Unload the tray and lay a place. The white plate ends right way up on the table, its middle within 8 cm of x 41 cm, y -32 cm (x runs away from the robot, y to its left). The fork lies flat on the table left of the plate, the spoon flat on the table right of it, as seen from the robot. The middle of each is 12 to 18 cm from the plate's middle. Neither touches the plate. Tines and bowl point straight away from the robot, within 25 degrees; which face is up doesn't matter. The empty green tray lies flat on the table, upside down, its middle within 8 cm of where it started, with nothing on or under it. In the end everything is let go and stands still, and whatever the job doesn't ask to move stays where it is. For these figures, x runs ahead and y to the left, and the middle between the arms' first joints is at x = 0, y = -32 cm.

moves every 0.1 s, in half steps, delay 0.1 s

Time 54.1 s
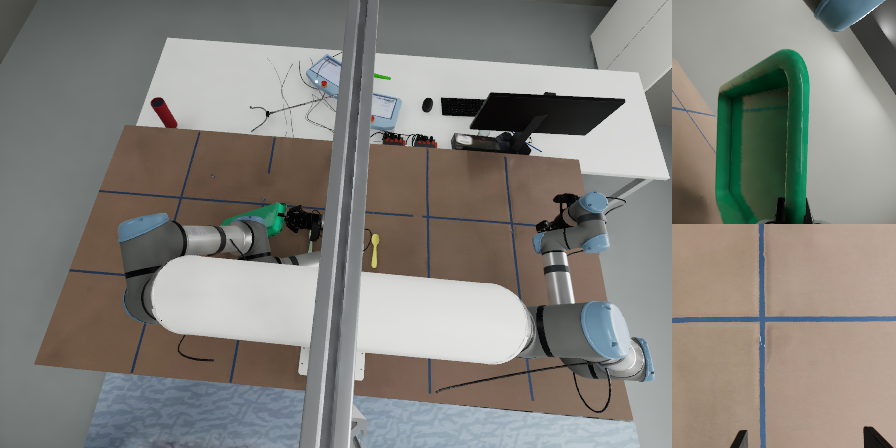C567 R725854387506600503600494492087 L443859409402485510519416551015

L496546501601510467490
L500550498566506467490
L504550499541502471490
L508550499523500473490
L512552498511500472490
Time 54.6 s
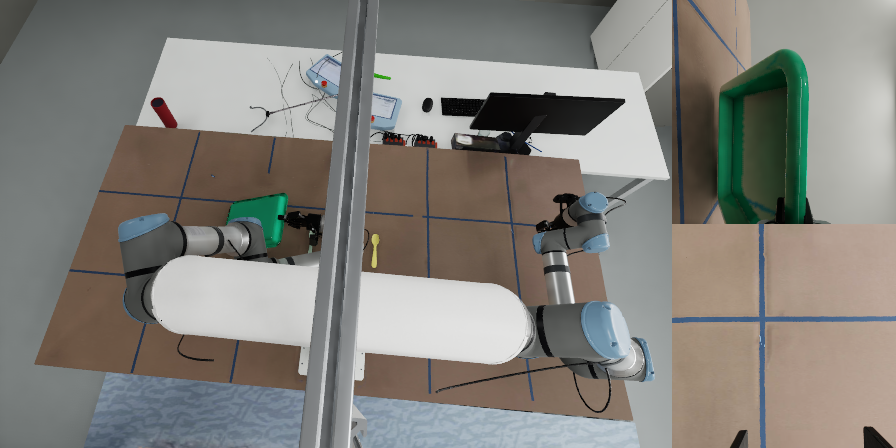C567 R725854387506600503600494492087 L443865409401496511505400504015

L514552498505500473490
L514552496501500474490
L516550496499500474483
L516550496497500474482
L516550498497500474481
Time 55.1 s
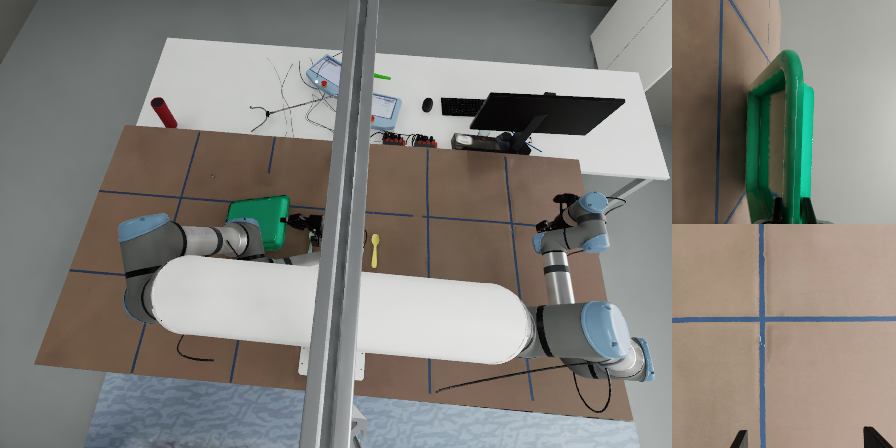C567 R725854387506600503600494492087 L445872408401509511491400501019

L514552498496500472490
L514552498496500470490
L514552498496498470490
L512552498496498470490
L510550501498498468490
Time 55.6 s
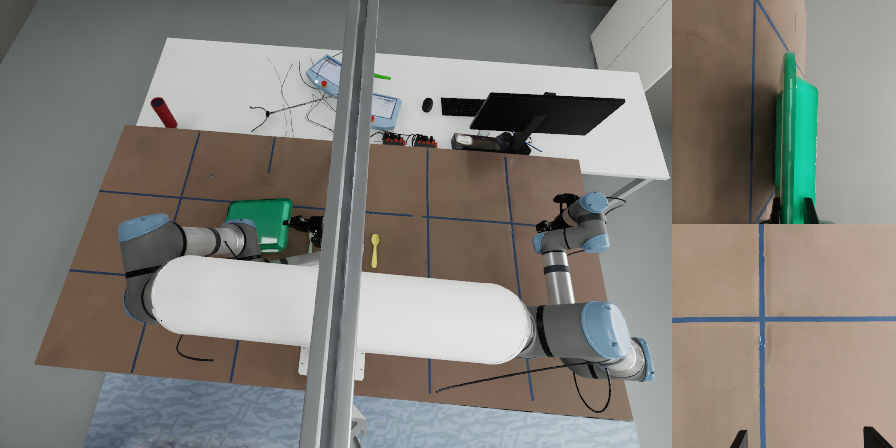C567 R725854387506600503600494492087 L448880408403523511477403503022

L508550501498498468490
L508550501498500468480
L506550501498500468488
L506550501496500468491
L504550501496500468492
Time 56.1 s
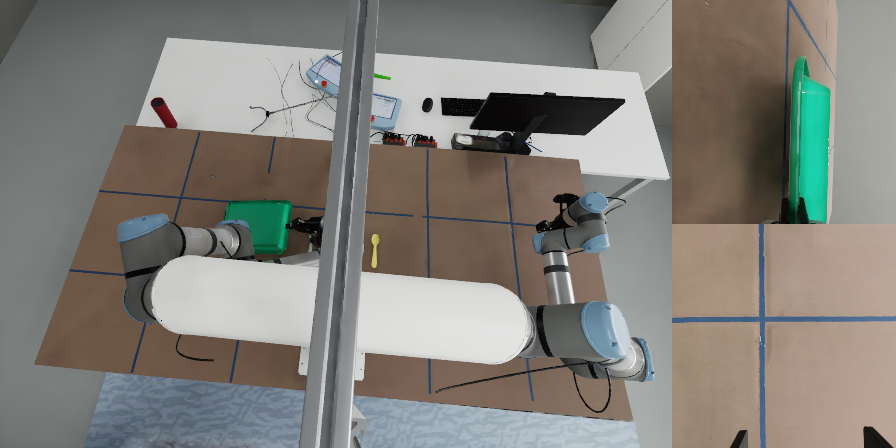C567 R725854387506600503600494492087 L449887408408538510462408504009

L504550501496500468492
L502546502496500472492
L500540502497500474492
L500532502497498480492
L498524502498498484493
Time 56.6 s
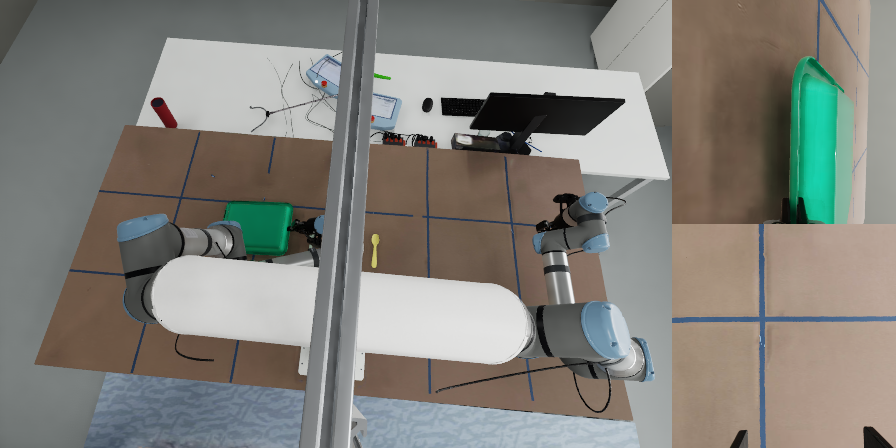C567 R725854387506600503600494492087 L450894407415552509448415506008

L498518502499498490516
L498514502499500492516
L498508502499500494516
L496506502499500496516
L504502501500500498513
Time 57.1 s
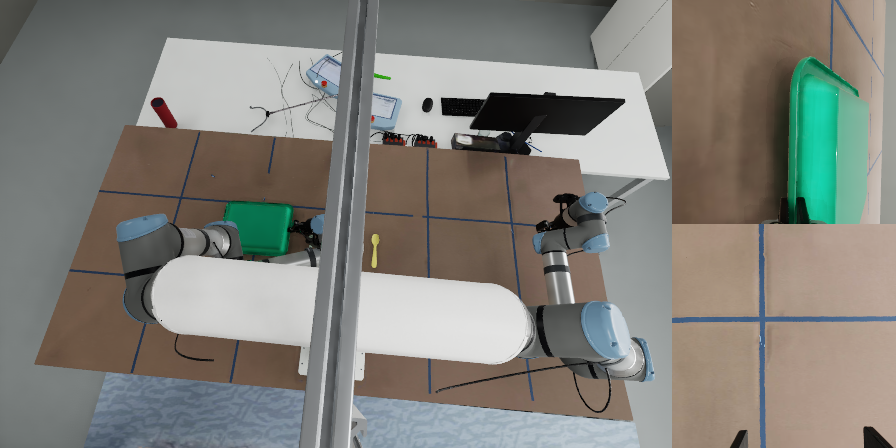C567 R725854387506600503600494492087 L451897407418557509444418507017

L510502503
L516498502
L522498501
L524486499
L526478499
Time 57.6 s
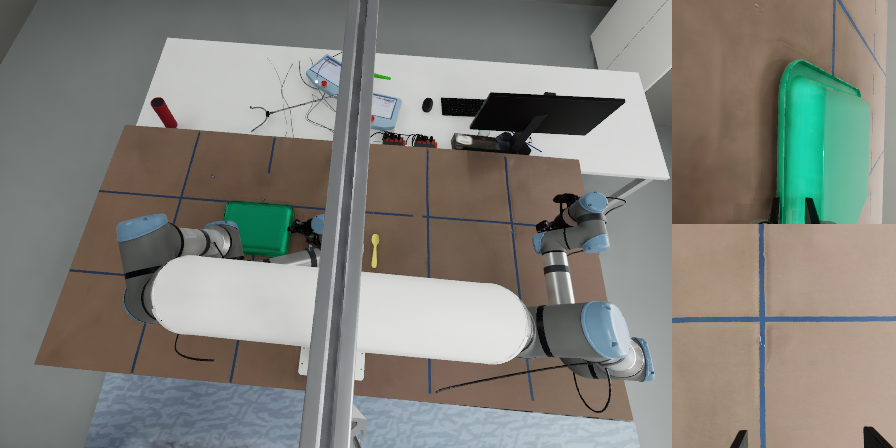C567 R725854387506600503600494492087 L452897408418557509443418507023

L520478497
L518472498
L518466498
L518460498
L514464498
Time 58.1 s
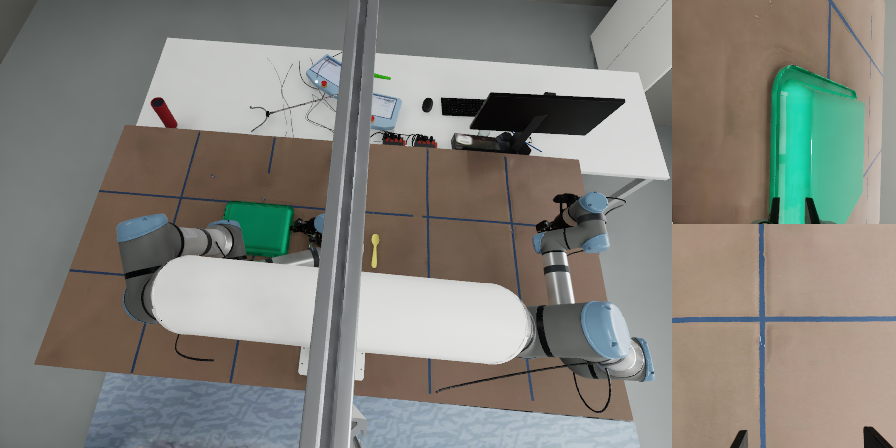C567 R725854387506600503600494492087 L455894407418557509443418507023

L514460500
L514458500
L514454500
L514460500
L510470501
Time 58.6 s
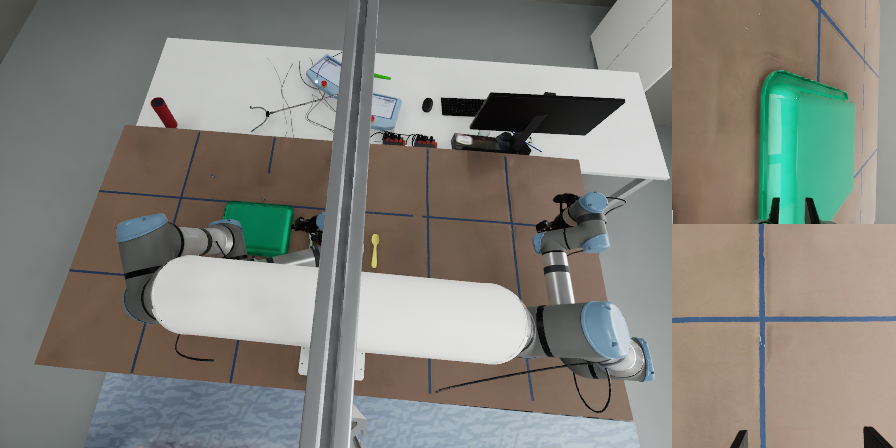C567 R725854387506600503600494492087 L457888407418557508443418507023

L506480501
L504488501
L502494502
L502496502
L502496502
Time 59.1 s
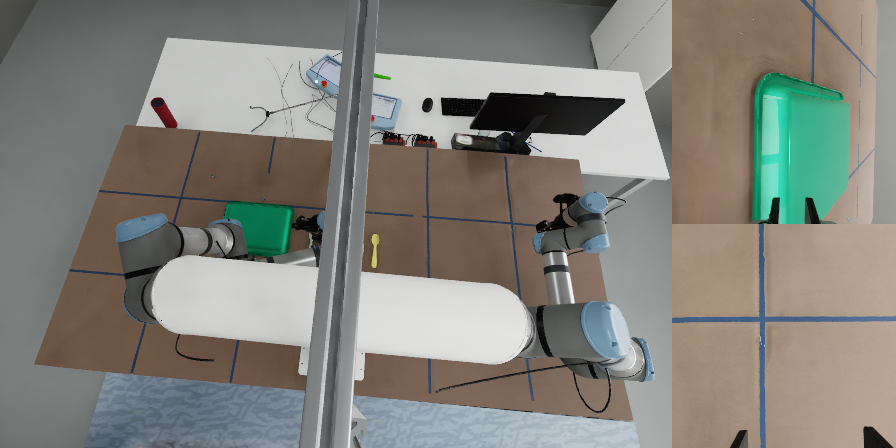C567 R725854387506600503600494492087 L458885407418557508443418507023

hold
hold
hold
hold
hold
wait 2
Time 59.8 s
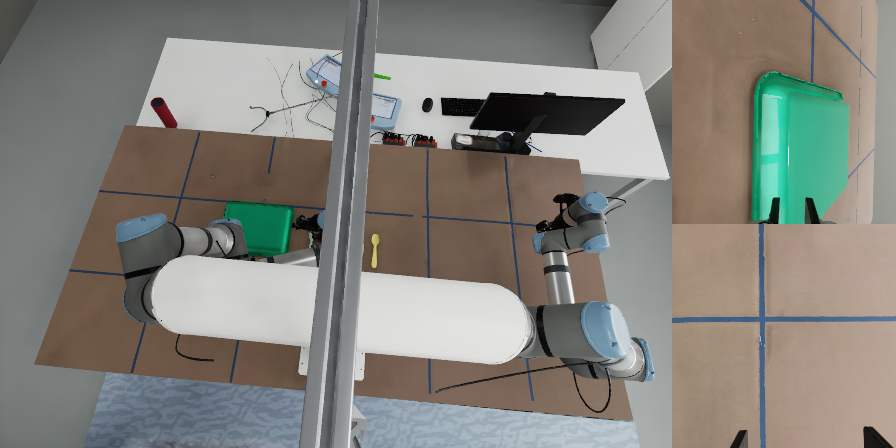C567 R725854387506600503600494492087 L458885407418557508443418507023

hold
hold
hold
hold
hold
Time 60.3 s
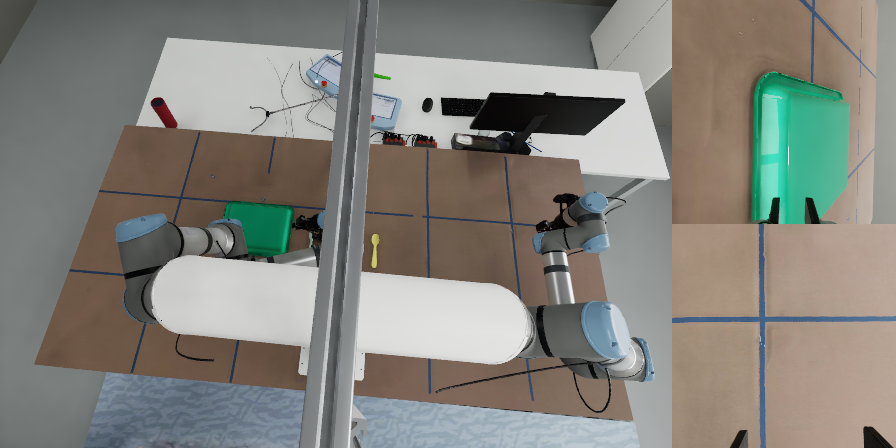C567 R725854387506600503600494492087 L458885407418557508443418507023

hold
hold
hold
hold
hold
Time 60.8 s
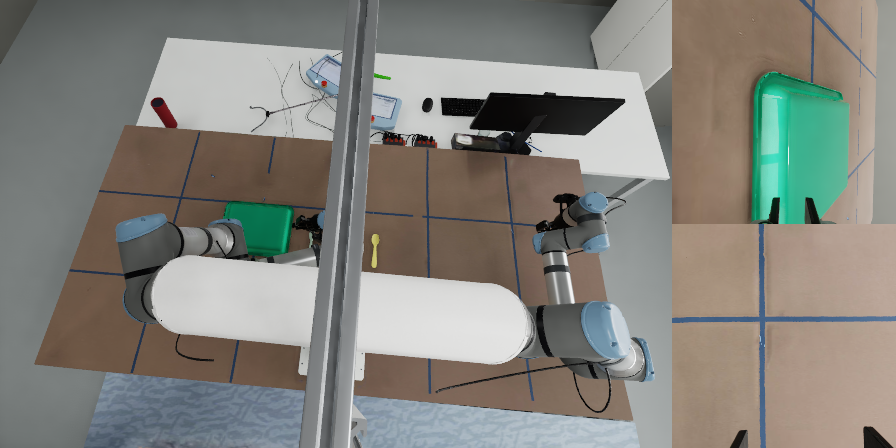C567 R725854387506600503600494492087 L458885407418557508443418507023

done
